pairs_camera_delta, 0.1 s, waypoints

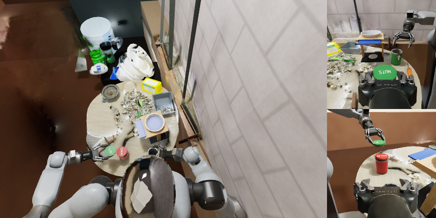R -91 298 1137, -87 9 48, 16 -88 45, 87. L -343 271 1120, 85 -9 52, 33 85 -41, 71. Camera 1281, 1 -45 -89

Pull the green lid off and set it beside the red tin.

R: position x=-25 y=+0 z=-4 rotation rx=+0.1 ry=-1.8 rz=-2.4 | L: position x=-11 y=+8 z=+12 rotation rx=-0.9 ry=+1.1 rz=+2.8 grip=-40
